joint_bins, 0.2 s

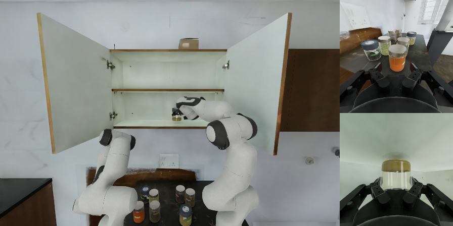R joints 1 -17 14 -114 51 155 84, 616 -80 740, 76 50 -41, -54 84 1, 80. L joints -3 42 39 -147 -82 89 143, 308 307 102, 30 -86 -40, -95 -31 -4, 85. Camera -577 21 919, 99 -3 -14, -3 -100 0

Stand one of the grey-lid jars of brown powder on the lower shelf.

129 134 130 130 128 132 127 152 128 128 128 128 128 128 128 254
